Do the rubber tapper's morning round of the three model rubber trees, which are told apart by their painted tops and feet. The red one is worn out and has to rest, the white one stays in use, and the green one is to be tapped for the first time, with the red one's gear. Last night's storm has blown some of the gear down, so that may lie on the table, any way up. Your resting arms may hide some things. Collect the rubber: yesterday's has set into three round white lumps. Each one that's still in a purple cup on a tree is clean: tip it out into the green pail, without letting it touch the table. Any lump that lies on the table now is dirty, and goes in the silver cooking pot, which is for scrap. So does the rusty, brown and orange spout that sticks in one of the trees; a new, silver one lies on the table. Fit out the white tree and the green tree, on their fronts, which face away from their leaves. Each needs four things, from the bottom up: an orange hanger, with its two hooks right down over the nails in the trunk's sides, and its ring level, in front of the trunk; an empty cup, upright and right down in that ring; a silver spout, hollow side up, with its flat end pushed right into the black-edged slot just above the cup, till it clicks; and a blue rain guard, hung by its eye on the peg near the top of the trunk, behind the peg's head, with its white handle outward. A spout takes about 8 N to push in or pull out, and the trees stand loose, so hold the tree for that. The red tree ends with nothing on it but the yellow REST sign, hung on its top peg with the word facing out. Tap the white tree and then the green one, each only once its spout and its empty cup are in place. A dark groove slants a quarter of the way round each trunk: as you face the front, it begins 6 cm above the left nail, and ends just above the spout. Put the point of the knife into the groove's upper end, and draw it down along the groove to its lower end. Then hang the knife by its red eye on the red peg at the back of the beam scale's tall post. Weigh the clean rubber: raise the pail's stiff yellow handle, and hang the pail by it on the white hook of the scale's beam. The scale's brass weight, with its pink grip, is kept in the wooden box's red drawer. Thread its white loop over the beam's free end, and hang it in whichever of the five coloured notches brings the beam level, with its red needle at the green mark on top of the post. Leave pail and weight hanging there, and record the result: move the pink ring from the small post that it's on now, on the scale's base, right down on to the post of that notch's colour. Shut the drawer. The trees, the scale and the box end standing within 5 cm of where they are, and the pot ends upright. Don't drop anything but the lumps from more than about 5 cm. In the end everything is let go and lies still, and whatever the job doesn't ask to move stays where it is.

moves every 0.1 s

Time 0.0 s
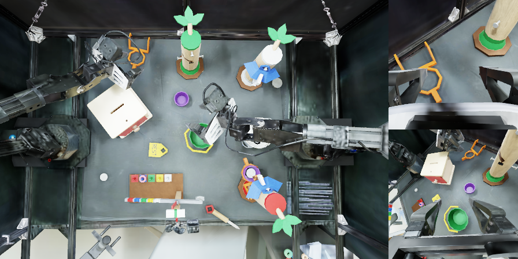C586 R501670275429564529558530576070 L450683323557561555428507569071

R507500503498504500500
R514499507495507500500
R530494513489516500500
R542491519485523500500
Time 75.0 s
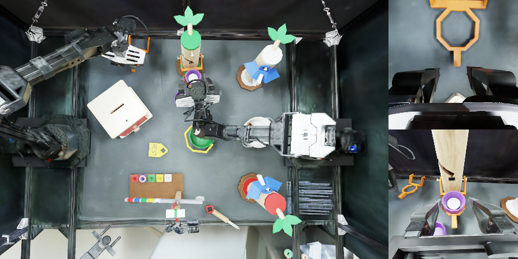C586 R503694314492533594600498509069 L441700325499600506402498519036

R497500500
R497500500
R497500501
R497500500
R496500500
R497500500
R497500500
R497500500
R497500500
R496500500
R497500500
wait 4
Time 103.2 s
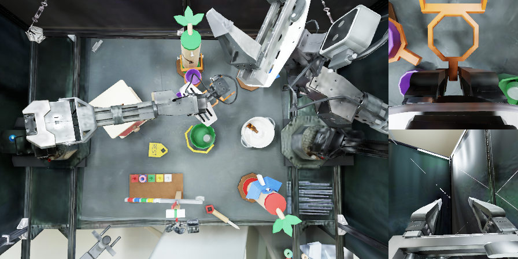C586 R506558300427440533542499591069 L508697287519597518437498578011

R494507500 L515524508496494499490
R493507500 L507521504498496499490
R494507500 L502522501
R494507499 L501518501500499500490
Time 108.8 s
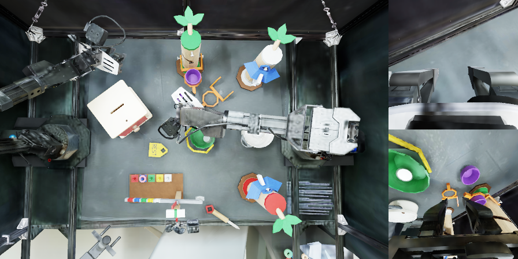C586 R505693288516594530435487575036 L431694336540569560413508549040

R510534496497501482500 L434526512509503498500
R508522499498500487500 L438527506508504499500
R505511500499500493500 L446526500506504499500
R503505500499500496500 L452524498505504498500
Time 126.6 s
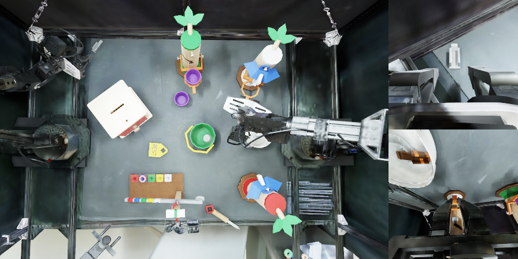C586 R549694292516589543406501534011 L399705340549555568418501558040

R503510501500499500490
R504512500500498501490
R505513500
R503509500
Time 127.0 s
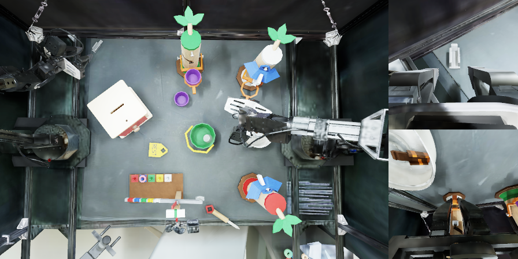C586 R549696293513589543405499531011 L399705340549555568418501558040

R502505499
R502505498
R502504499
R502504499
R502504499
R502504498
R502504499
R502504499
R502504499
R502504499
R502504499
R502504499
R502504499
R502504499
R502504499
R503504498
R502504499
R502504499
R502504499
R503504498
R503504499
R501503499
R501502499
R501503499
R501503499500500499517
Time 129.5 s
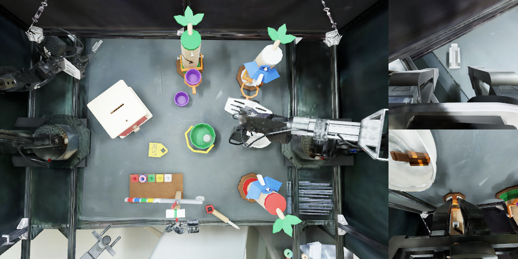C586 R550697293513589543405499531012 L399705340549555568418501558040

R500503499500500499517
R501503499500500499513
R500502499
R498500499
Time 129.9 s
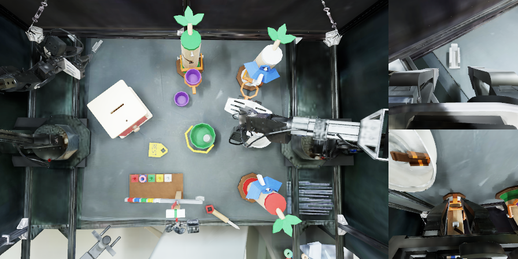C586 R550697292514589543405499531026 L399705340549555568418501558040

R496497497500499501500
R494486492
R492475487
R490473487501501502500
R489477489501502503500
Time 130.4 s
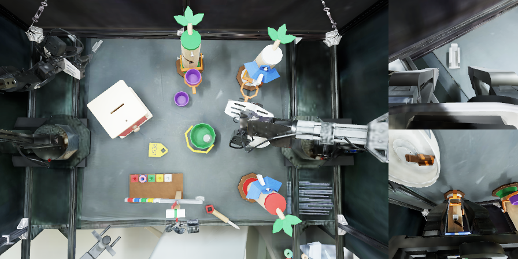C586 R549691289513589544405499531026 L399705340549555568418501558040

R485487493503509508500
R481493496506516513500
R472496499509523521500
R466498499511527525500
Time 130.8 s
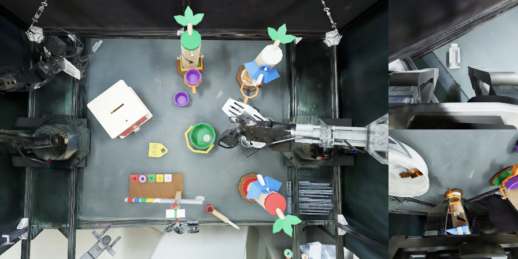C586 R543688288508587548418478552026 L399705340549555568418501558040

R461499499511529529500
R460500499510529529500
R459500499508529531540
R458500499508528532540
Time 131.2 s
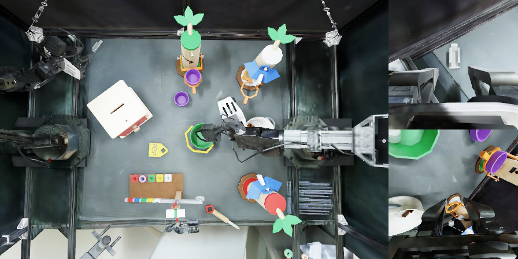C586 R532689288497582558458446573050 L399705340549555568418501558040

R457500499507528533529
R458500499506527533510
R458501499505527535500
R458501499504526536500
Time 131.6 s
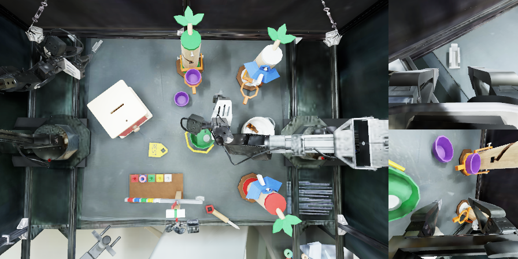C586 R520690288488574566514435575069 L399705340549555568418501558040

R458501498503525536500
R459502498502524536500
R459506497501523537500
R460509497501522538500
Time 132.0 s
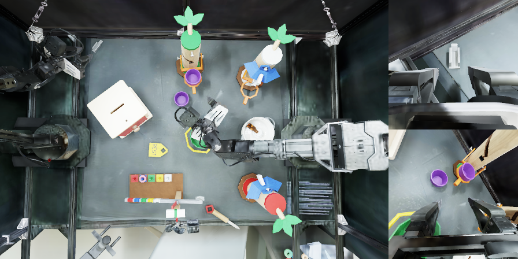C586 R508693288479565573564453560069 L399705340549555568418501558040

R462511495500519537500
R465514495500516536500
R471513497500513530500
R475511497501509525500
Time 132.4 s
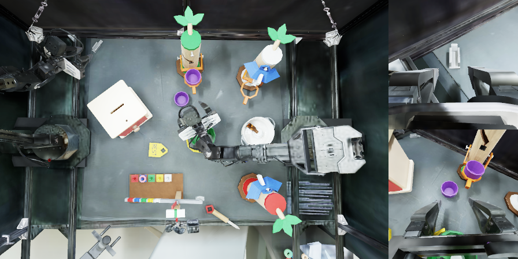C586 R498700286471555578589486544069 L399705340549555568418501558040

R483506499501506517500
R488502501501504512500
R491497500501502507500
R493495500501500504500
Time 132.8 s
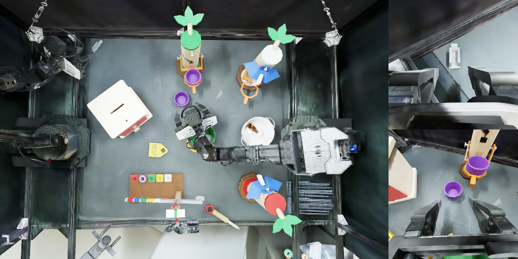C586 R496703287468552580592496539069 L399705340549555568418501558040

R494495499
R495495499
R495495499
R495496499
R496496499
R495495499
R496496499
R496496499
R496496499
R496495499
R496496499
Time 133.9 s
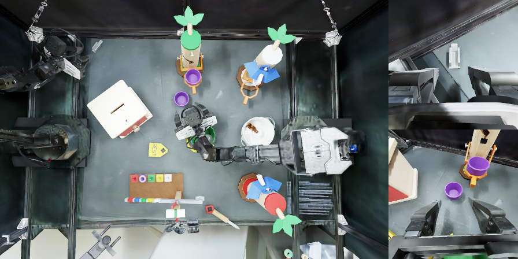C586 R495702287468551580592497539069 L399705340549555568418501558040

R496496499
R496497499
R497497499
R497496499
R498497499
R498497499
R497498499
R497498498
R498497499
R498497499
R497497499
R498497499
R495500508500501501500
R491502516500502502500
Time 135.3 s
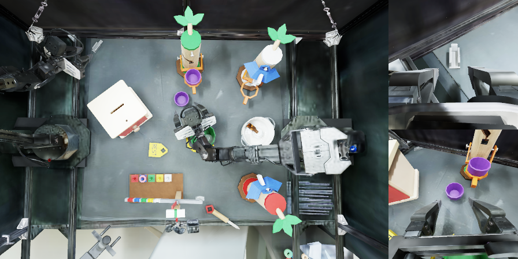C586 R494702287467551580592498540069 L399705340549555568418501558040

R489507524500503502500
R489509528500503502500
R491509523
R493507516500500500500
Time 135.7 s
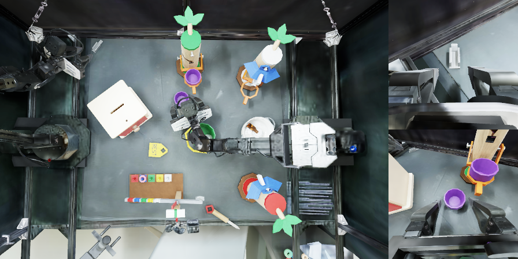C586 R492706295469551580593498537069 L399705340549555568418501558040

R496504509
R497501504
R497498502
R498498502
R498499502
R498498502
R498498502
R498498502
R498498502
R498498502
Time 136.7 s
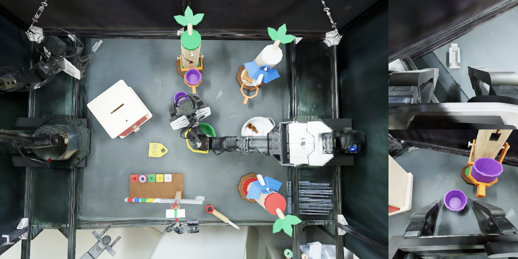C586 R491707296468551580593499538069 L399705340549555568418501558040

R499499502
R500499502
hold
hold
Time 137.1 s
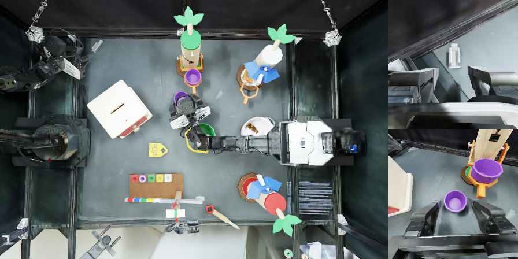C586 R491707296468551580593499537069 L399705340549555568418501558040

hold
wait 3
R500499500500500501473
R499498500500500501473
R500498500500500501485
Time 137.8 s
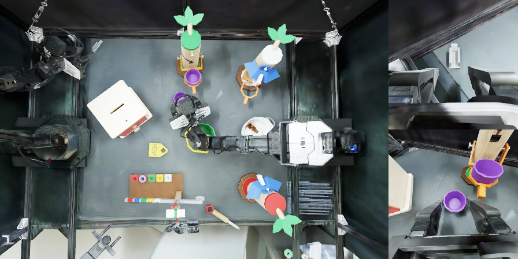C586 R490707296468551580593498538057 L399705340549555568418501558040

R500498500500500501486
R500493500500500501486
R500488500500500501486
R499475500
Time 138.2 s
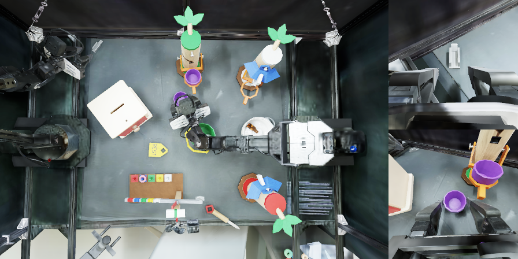C586 R490706296468551580592498539057 L399705340549555568418501558040

R498462500500501503490
R498462493497506506490
R498467486495510508490
R509471476491519510490
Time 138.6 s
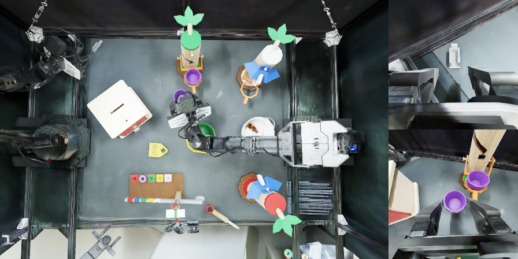C586 R491696295473552581596503529057 L399705340549555568418501558040

R520472469488526511490
R544475475486536507490
R562478483486542503490
R577482492488546497490
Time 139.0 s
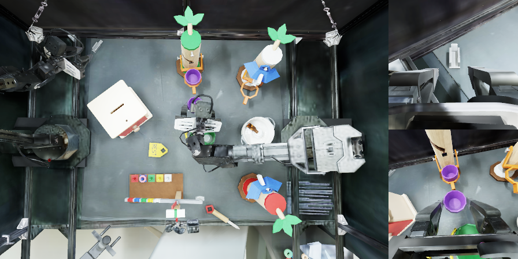C586 R508690287505563577599509486057 L399705340549555568418501558040

R584484496489547493490
R585485498490547491490
R584485498491547489490
R575492498493542487490
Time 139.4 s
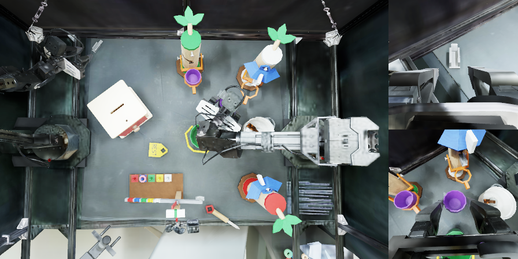C586 R535685286551567553575495435057 L399705340549555568418501558040

R566497500494539486490
R550502502496531489490
R537505505498525491490
R524509512499513494490
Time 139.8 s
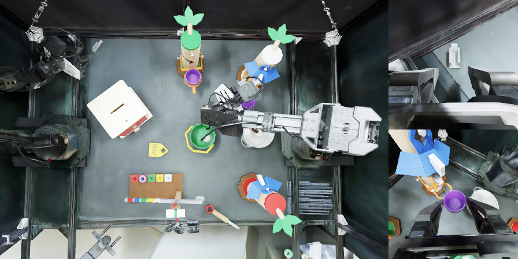C586 R550685289573563528547485413057 L399705340549555568418501558040

R518511518499506496490
R512509518
R509507516500500499490
R506505509
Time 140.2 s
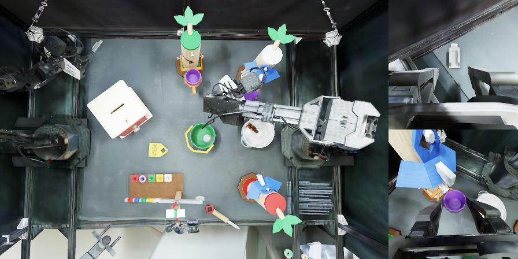C586 R553687295574562526544485412057 L399705340549555568418501558040

R504504503
R504502499
R505502498
R505502498
R504502498
R504502498
R504502498
R504502498
R504502498
R504502498
R504502498
R504502498
R504502498
R504502498
R504502498
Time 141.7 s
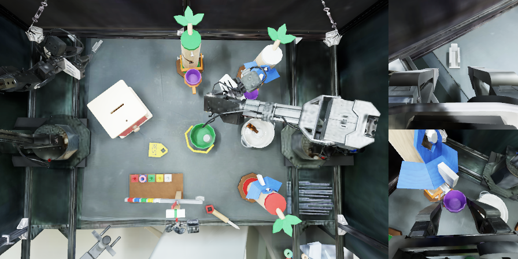C586 R553688295574562526544485412057 L399705340549555568418501558040

R504502498
R502501499
R502501499
R502501499
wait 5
R503502506
R505502513500499498490
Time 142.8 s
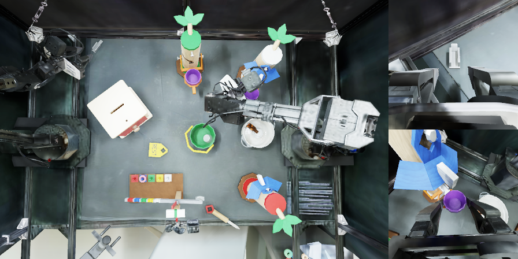C586 R554688296574561527545484412057 L399705340549555568418501558040

R506502517
R506501519
R504500513
R502500506
